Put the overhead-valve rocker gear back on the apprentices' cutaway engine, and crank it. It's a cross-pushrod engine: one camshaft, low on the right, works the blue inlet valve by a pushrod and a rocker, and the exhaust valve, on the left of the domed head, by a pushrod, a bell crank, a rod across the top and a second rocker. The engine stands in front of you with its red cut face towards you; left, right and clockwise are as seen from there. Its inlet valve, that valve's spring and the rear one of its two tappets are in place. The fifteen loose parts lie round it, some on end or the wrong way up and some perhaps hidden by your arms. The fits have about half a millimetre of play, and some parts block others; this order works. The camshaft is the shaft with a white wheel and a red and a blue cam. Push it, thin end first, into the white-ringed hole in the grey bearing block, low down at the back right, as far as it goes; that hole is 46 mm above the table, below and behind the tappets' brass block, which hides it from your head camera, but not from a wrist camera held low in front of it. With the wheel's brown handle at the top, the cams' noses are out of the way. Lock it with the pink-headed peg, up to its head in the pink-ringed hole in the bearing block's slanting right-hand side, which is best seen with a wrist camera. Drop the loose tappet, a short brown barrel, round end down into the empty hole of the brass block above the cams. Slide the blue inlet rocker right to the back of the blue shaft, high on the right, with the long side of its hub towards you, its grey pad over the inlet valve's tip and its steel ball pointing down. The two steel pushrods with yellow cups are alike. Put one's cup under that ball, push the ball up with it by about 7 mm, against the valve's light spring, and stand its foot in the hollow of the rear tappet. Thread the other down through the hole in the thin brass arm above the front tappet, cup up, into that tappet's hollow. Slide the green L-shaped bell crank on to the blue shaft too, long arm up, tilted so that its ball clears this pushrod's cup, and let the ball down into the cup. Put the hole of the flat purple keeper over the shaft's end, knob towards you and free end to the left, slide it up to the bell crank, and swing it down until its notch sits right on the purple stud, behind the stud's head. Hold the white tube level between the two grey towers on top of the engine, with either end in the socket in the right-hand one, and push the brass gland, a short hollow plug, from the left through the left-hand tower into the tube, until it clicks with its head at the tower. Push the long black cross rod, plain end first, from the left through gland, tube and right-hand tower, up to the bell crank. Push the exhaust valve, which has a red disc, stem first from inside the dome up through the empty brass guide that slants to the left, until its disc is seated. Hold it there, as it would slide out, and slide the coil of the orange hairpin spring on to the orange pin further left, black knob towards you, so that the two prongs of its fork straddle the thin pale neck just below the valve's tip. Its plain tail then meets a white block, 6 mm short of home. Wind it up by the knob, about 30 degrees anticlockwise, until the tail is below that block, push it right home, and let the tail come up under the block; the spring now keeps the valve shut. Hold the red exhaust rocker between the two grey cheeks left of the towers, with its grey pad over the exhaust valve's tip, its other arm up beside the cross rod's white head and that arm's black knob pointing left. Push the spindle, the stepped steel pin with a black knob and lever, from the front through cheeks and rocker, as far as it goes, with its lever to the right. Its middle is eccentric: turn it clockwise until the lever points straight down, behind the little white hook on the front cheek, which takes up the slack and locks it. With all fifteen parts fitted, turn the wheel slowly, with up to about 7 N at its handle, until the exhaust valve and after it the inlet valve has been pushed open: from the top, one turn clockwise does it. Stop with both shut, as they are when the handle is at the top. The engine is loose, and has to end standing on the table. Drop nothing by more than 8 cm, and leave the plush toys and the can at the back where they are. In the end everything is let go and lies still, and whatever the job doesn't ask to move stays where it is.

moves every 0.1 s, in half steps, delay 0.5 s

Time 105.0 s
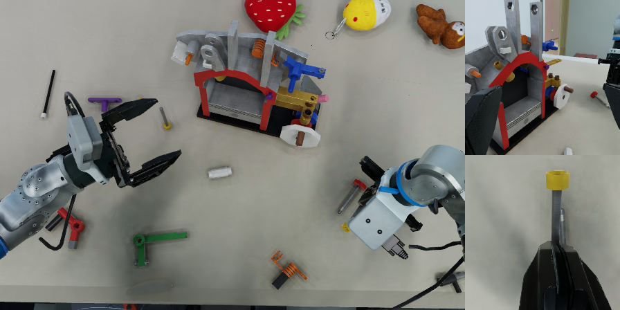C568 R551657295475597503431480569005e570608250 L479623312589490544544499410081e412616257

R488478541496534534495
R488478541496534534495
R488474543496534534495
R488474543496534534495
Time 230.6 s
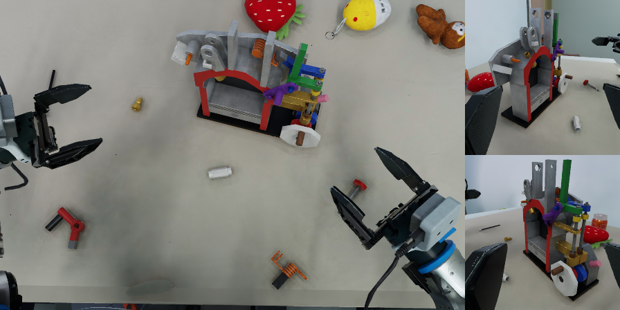C568 R540624298438490577578496562081e572601230 L453623317594488531532499405081e421632257

R457558512486474467486
R456568510482474465491
R456570510482474465488
R456568510482472465492
R456566510482472465489
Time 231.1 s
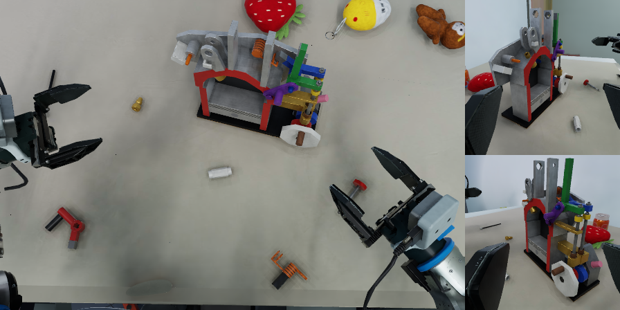C568 R538625298435492576576494565075e572602230 L453623317594488531532499405081e421632257

R458564508482474465493
R460560508482474465500
R460554508484474465500
R460548510484474465500
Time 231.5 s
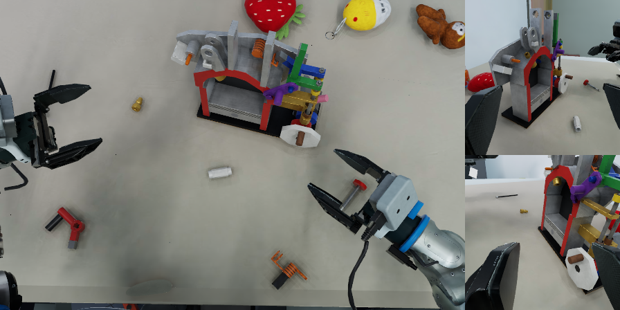C568 R530634301424511564562485577059e572606233 L453623317594488531532499405081e421632257

R460546510484474463500
R462540510484474463500
R462536510484474465500
R464530510484474465500
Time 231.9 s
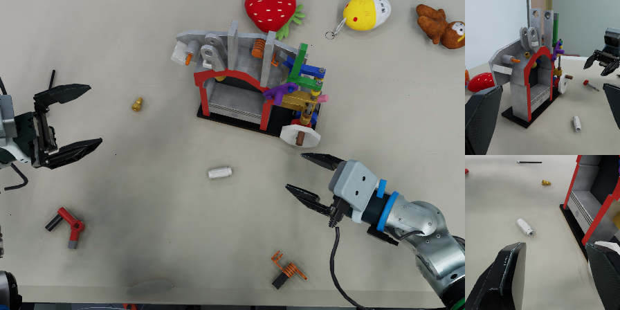C568 R522643303419532548545481588050e572611240 L453623317594488531532499405081e421632257

R465526512484474465500
R465520514486476463500
R465518514486476465500
R482512509491486476500
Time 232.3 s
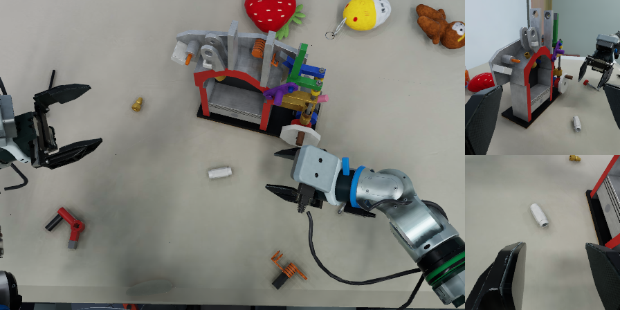C568 R514650305421552531525482595050e569614250 L453623317594488531532499405081e421632257

R486510509491488478500
R480504509493486480500
R473498513495482478500
R489500511497490486500
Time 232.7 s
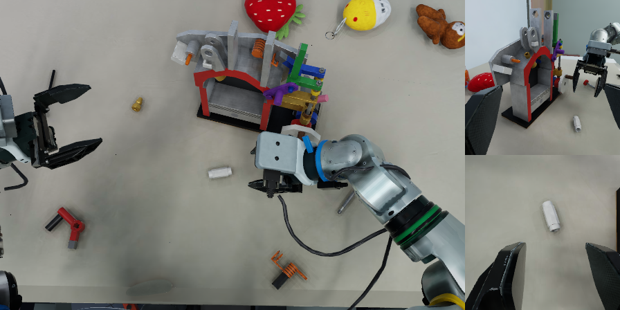C568 R506653307429569513505487599050e563615262 L453623317594488531532499405081e421632257

R491500510497492488500
R486498509498492490500
R481494511497490488500
R485494511497490488500
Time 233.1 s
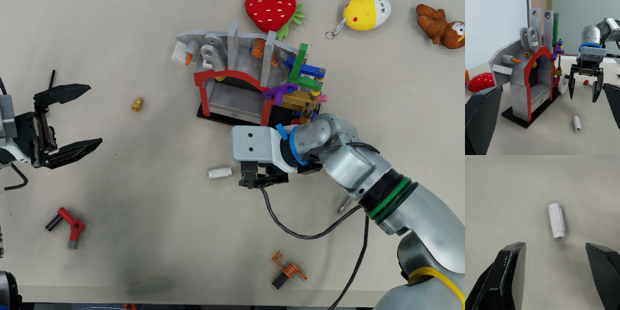C568 R502655308438579501493493600050e557614270 L453623317594488531532499405081e421632257

R485494513499490488500
R487494511500492490500
R490492508502496494500
R494492508
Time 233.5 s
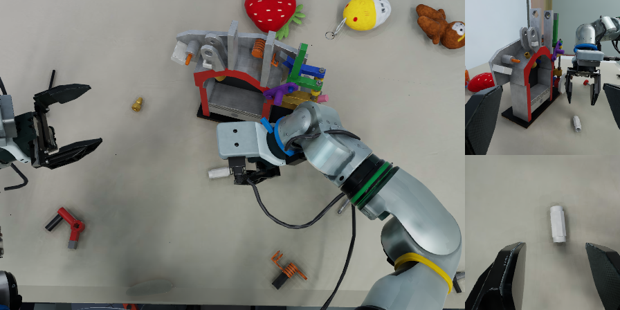C568 R500656309445583494487498599050e552613274 L453623317594488531532499405081e421632257

R494490506
R494488508
R492488506
R492488506
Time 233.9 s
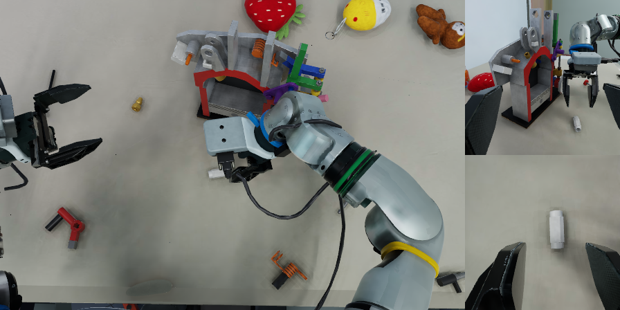C568 R498657310450586490482501598050e548612277 L453623317594488531532499405081e421632257

R494492504
R496494502
R498496502
R498496502
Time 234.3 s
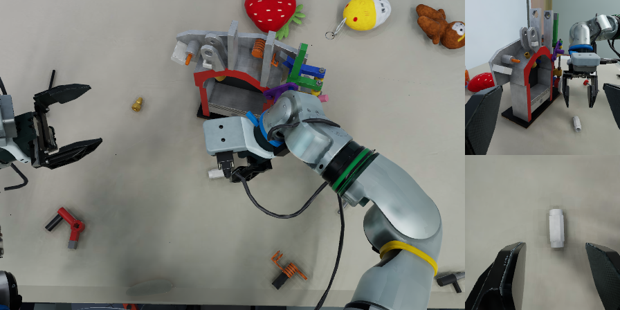C568 R498657310451587490482501598050e548611278 L453623317594488531532499405081e421632257

hold
hold
hold
hold
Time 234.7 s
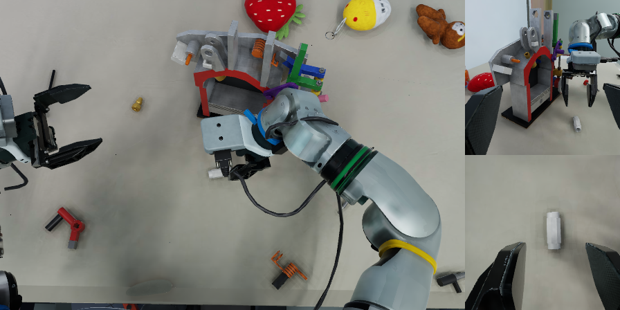C568 R498656310451587491482500598050e547611278 L453623317594488531532499405081e421632257

R490518499500498500482
R482534497500498500482
R484538497500498500490
R492536498
R492530498
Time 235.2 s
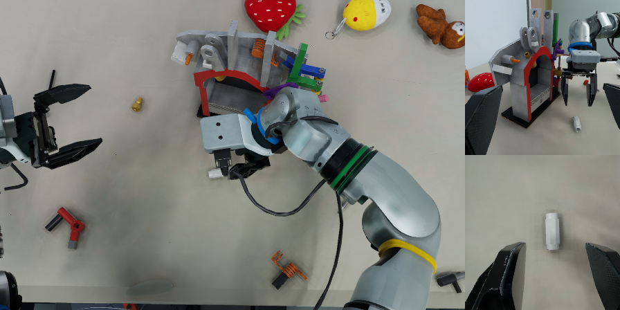C568 R498656311451587491482500598050e547611278 L453623317594488531532499405081e421632257

R492528496
R494522498
R496520498
R496520496
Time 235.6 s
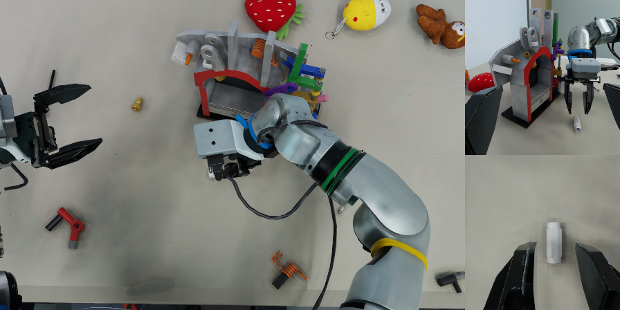C568 R494660310451586490480500598033e545614278 L453623317594488531532499405081e421632257

R496522496
R494522496
R496516496498500498467
R500510498500500498467
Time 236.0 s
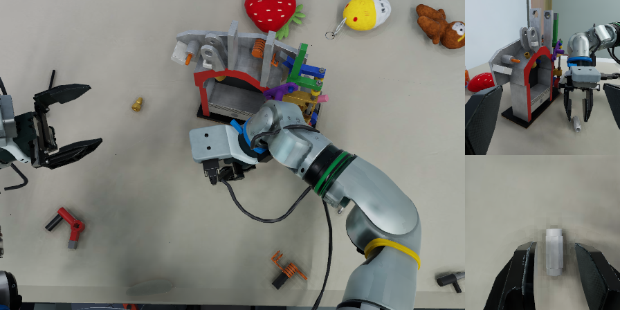C568 R493664310451586490480500598033e543616279 L453623317594488531532499405081e421632257

R504508498500500498482
R504506498500500498486
R504506498500500498486
R504506498500502498486
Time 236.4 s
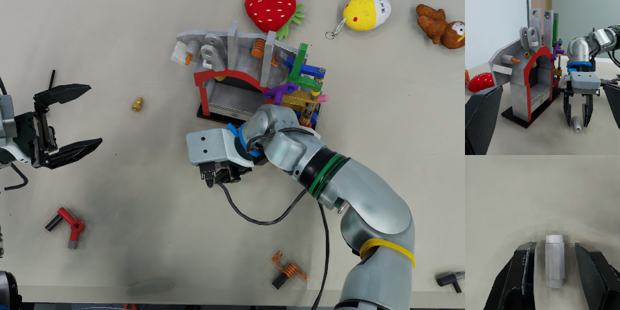C568 R491666310451586490480500598025e542617279 L453623317594488531532499405081e421632257

R504506498
R502506498
R502506498
R502506498
R502506498
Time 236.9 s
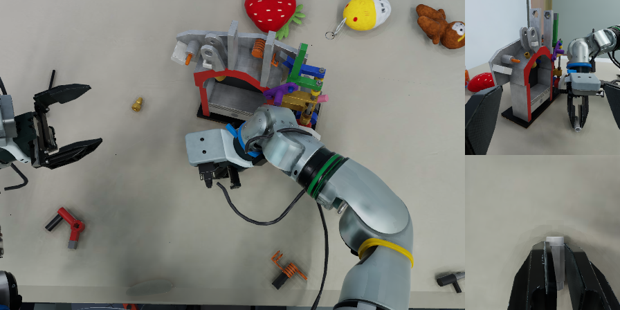C568 R491666310451586490480500598014e542617279 L453623317594488531532499405081e421632257

R502504498
R502504498
R502504498
R502504498
R502504498
R502504498
R502504498
R502504498
R504478500
R506452502502500500490
R506436504512500501490
R496430506522500505490
R494436508534502506490
R495438510540502506490
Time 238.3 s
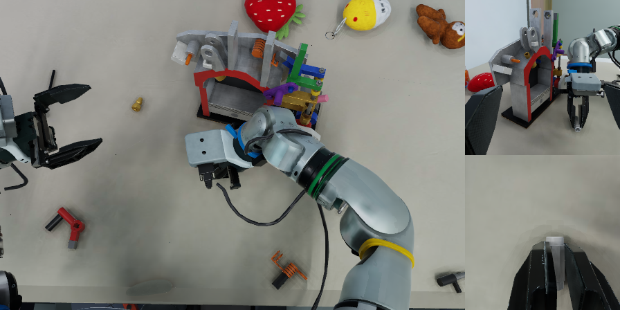C568 R492666310452587491481499598014e543616278 L453623317594488531532499405081e421632257

R495438512544502506490
R495442512546502506490
R497442516548504506490
R499442516548504504490
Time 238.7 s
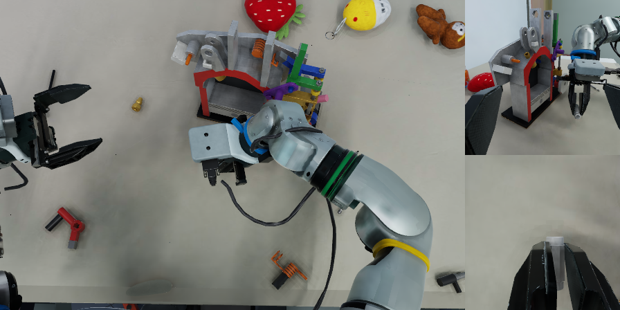C568 R494658311453588499482492598014e546612278 L453623317594488531532499405081e421632257

R499440516548504504490
R501440516548504504490
R501440518548506506490
R503440518548506506490
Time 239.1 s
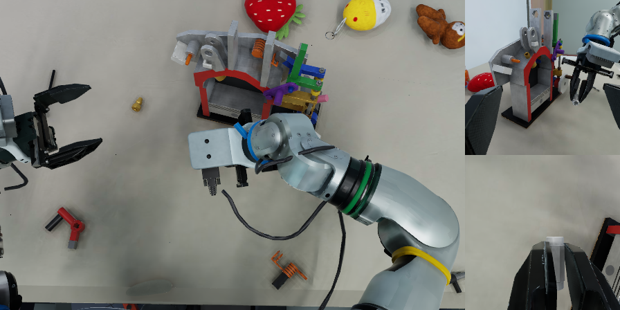C568 R495649313452584525485464592014e552610275 L453623317594488531532499405081e421632257

R503440518548506504490
R505438518550506503490
R503438518550506503490
R505440516550506503490
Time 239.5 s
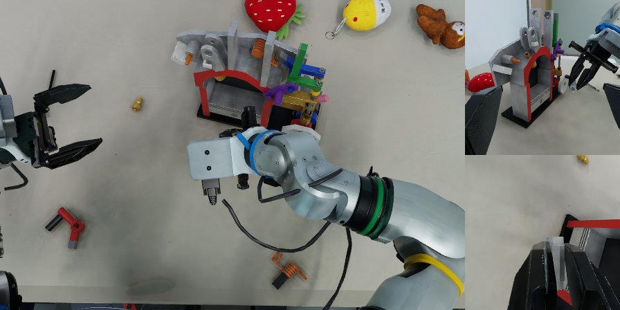C568 R495641315452574548489441580014e555609273 L453623317594488531532499405081e421632257

R505442514548506502490
R507442514548506502490
R507442516548506504490
R507438516550506503490
